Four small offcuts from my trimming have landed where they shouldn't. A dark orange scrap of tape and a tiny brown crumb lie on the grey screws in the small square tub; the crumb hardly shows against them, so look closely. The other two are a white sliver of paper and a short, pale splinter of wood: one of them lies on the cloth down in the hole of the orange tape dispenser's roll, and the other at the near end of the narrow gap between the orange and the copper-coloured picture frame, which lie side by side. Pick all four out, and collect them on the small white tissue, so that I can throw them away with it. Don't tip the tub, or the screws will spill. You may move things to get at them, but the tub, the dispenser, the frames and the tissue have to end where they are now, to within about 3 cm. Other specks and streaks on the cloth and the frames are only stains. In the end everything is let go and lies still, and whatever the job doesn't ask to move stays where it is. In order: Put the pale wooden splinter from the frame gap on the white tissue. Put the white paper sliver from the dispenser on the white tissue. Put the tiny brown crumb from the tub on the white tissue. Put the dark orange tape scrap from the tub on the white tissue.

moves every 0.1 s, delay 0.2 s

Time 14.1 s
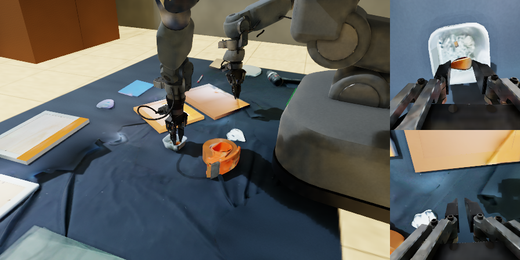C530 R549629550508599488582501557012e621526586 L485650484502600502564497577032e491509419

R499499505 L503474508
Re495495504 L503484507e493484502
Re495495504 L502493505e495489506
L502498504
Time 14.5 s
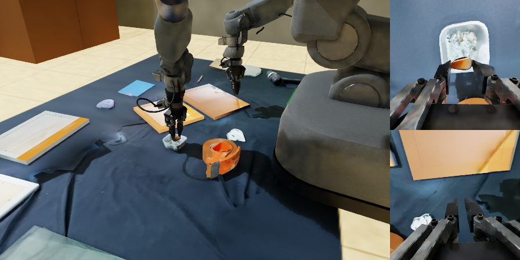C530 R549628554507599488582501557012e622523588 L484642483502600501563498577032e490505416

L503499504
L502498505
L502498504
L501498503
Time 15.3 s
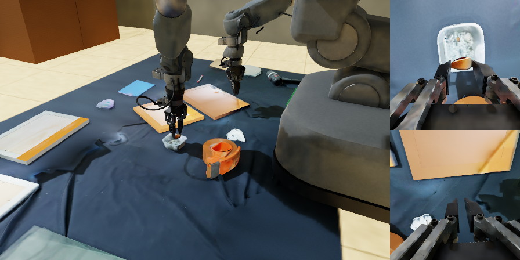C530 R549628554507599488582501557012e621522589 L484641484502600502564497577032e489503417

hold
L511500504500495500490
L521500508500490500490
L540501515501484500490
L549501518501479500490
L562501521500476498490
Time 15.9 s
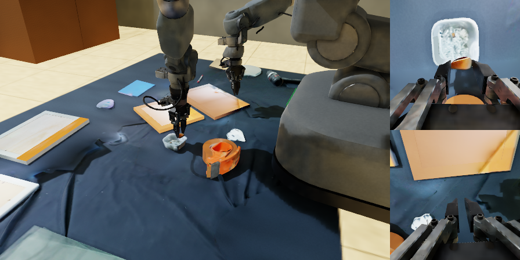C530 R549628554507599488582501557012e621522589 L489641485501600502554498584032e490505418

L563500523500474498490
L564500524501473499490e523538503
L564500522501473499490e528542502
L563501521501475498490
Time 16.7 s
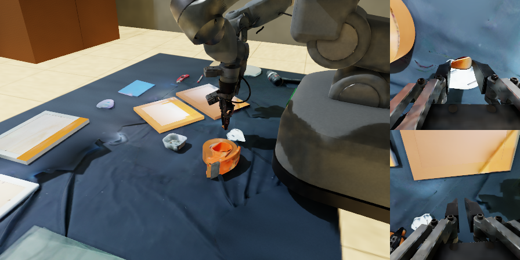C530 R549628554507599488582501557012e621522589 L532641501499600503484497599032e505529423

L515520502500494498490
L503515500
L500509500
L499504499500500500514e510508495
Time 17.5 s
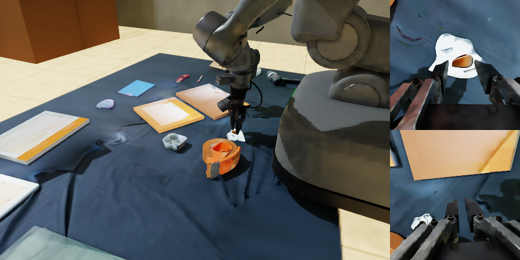C530 R549628554507599488582501557012e621522589 L541648504499600503470497595041e518540423

hold
L495490498500501501500e503502493
L491482497499503501500e499499490
L476483494500507501475
L459487491501512503475
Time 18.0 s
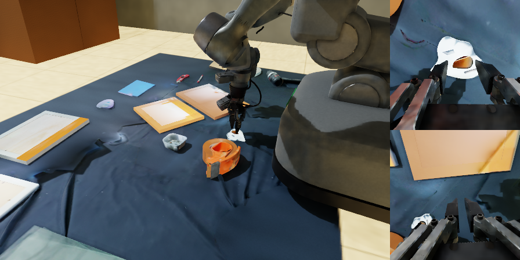C530 R549628554507599488582501557012e621522589 L540646503499600502471497596042e517540421

L442493484500514505482
L440497483500516504495
L437500482500516505500
L436501480499516505500e486482481
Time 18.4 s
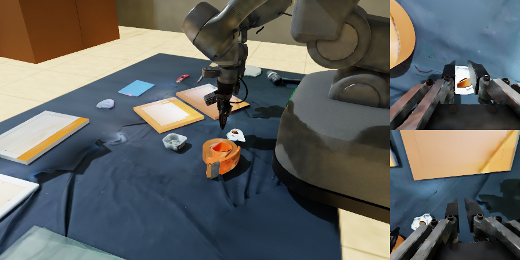C530 R549628554507599488582501557012e621522589 L524642499496600504489496599019e511534416

L440500481499516505500e490485483
L441500482500514505500
L448499484500512504500
L454500484499511503500
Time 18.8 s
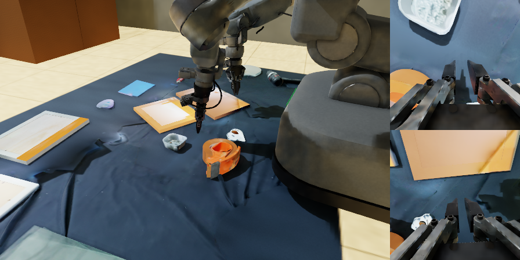C530 R549628554507599488582501557012e621522589 L501642493491599505514496599018e505527409

L463500488499509503500
L467500489499507503500
L478500492500506502500
L483500492499504502500e501499495
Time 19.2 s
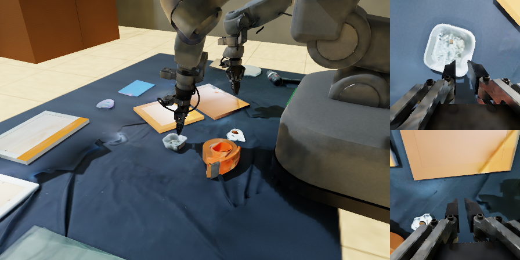C530 R549628554507599488582501557012e621522589 L485641489488599507529497596018e501521406

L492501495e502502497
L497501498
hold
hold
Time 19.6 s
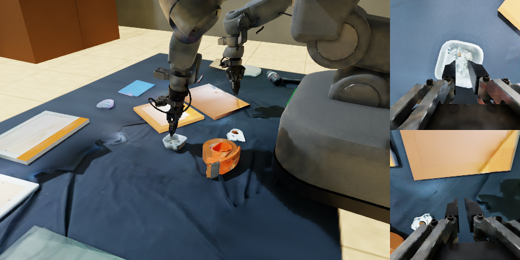C530 R549628554507599488582501557012e621522589 L479641487486599507533498594018e501520405

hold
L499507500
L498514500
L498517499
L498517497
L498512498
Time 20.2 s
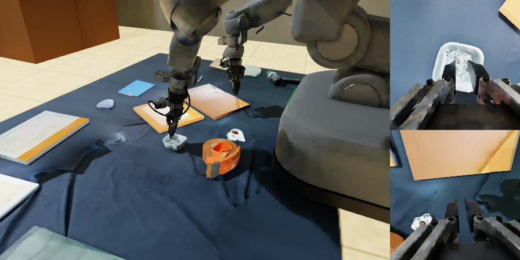C530 R549628554507599488582501557012e621522589 L479645487486599507533498594018e501521407

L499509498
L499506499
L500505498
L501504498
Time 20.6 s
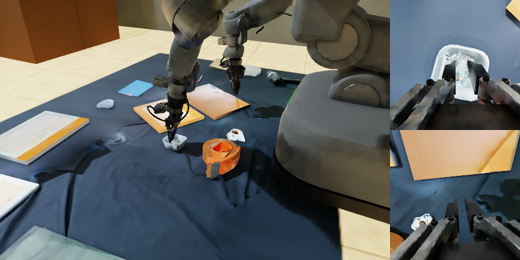C530 R549628554507599488582501557012e621522589 L478649487486599507533498594018e502523409

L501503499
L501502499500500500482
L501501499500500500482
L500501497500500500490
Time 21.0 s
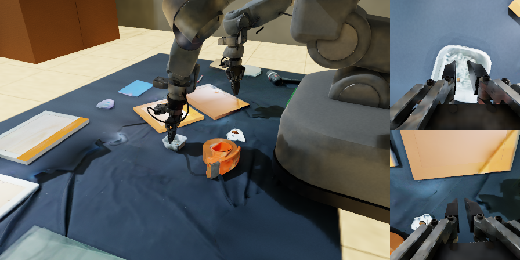C530 R549628554507599488582501557012e621522589 L478650487486599507533498594014e502524409

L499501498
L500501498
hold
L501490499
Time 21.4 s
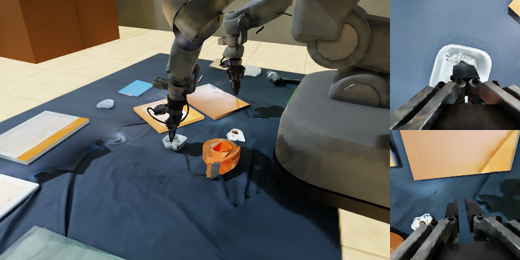C530 R549628554507599488582501557012e621522589 L478650487487599507533498594000e502523409

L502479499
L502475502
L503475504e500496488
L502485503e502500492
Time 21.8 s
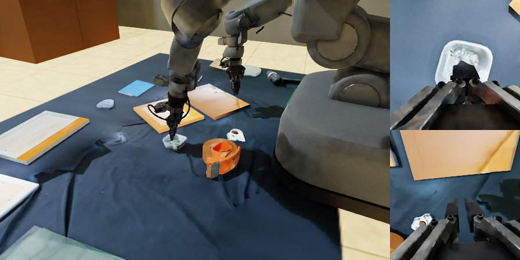C530 R549628554507599488582501557012e621522589 L479646485486599506533499594000e502522407

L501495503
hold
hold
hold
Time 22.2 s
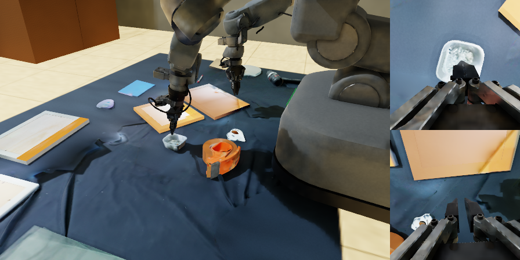C530 R549628554507599488582501557012e621522589 L479641486486599507533498594000e502521404

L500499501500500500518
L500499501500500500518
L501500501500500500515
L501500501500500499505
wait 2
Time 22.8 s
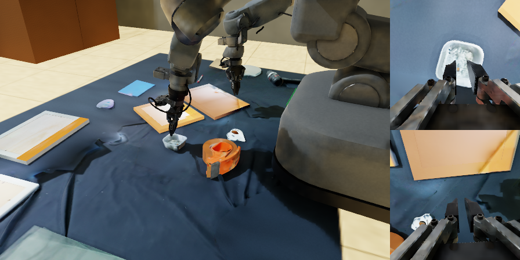C530 R549628554507599488582501557012e621522589 L479641486487599507533498594017e502521404

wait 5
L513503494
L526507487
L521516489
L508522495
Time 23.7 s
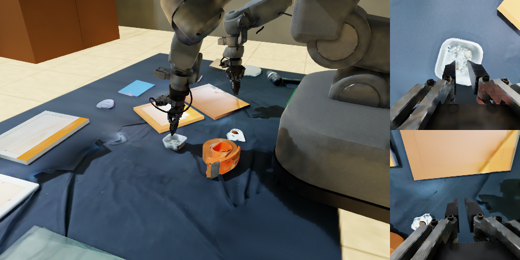C530 R549628554507599488582501557012e621522589 L482641486487599507533497594018e502522403

L498518500
L498515497
L500510497e506507501
L501507497e505506500
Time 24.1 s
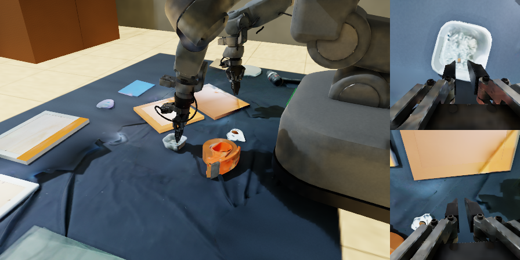C530 R549628554507599488582501557012e621522589 L485648484487599508533497594018e504524403

L501505498
L500503500
L500502500500500501483
L501502500500500501483
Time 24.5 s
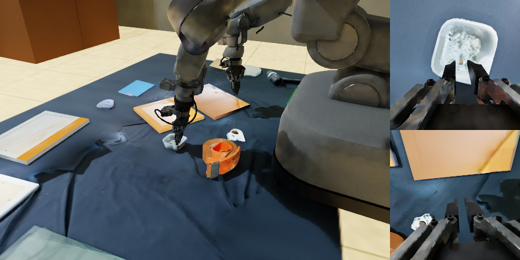C530 R549628554507599488582501557012e621522589 L485650484487599507533498594018e505526404

L501502497500500500490
L501501497
L501501497
L501501498
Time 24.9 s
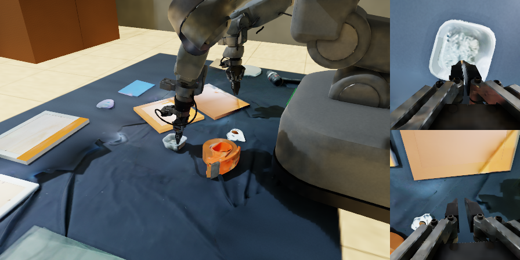C530 R549628554507599488582501557012e621522589 L484650484487599508533497594004e505526404

L502491497
L504481497
L504475502
L502473507
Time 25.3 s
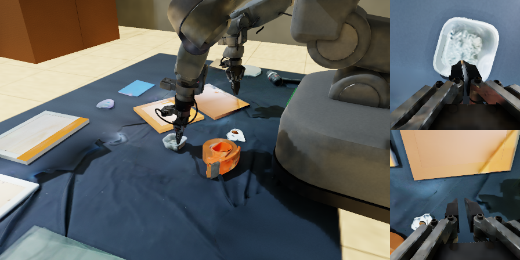C530 R549628554507599488582501557012e621522589 L485648482487599506533498594004e505525403

L500483505
L499493505
L499498503
L499498503
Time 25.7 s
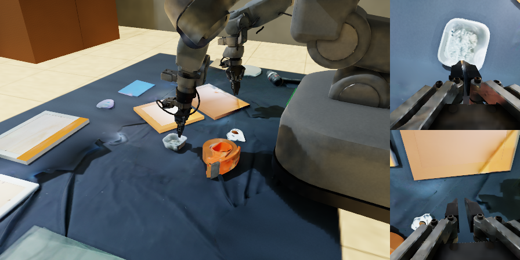C530 R549628554507599488582501557012e621522589 L486641482487599507533498594004e504522399

L498498503
L499498503
L499498503
L499499502
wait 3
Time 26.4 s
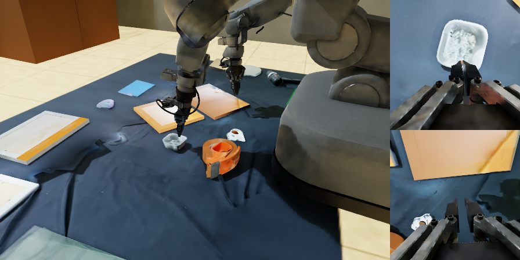C530 R549628554507599488582501557012e621522589 L486641483487599507533497594004e504522400

hold
L511500503500501500498
L521500506
L541501511500504500498
L552501513499505500498
L564502516500506499498
L566501517500506499498e519523509
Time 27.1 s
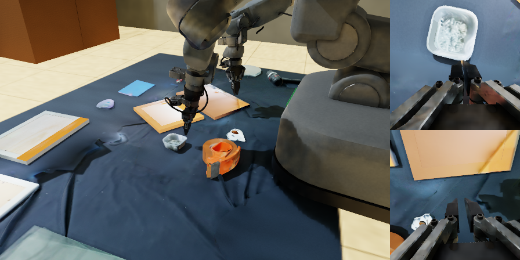C530 R549628554507599488582501557012e621522589 L495640486486599507535498594004e506525401

L569501515500505499498e522525511
L569501518501505498498
L563501516500505499498
L558501513500505499498
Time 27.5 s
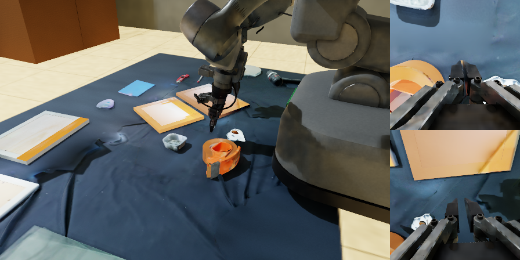C530 R549628554507599488582501557012e621522589 L520641493487599508541498591004e512533406

L550506511500504499498
L541511508499503500498e520517514
L526517504
L515520500500501499498
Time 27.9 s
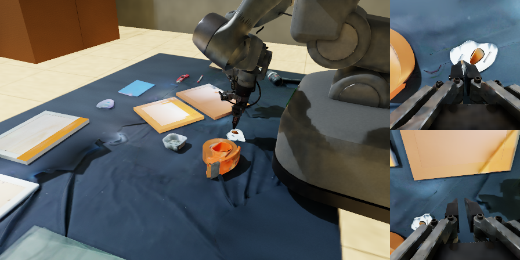C530 R549628554507599488582501557012e621522589 L541642499488599509546497589004e518540412

L503516497
L501510497
L501504499499501501514
L501501499499501501511
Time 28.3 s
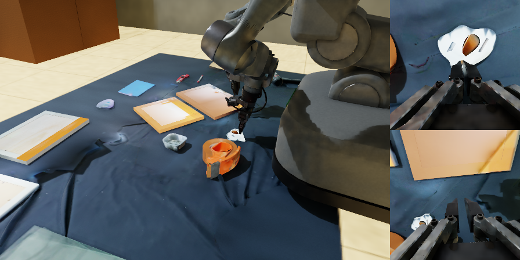C530 R549628554507599488582501557012e621522589 L546648500488599510547497588004e523543415

L501499499500501500509
L501499499
L501490499
L502482498
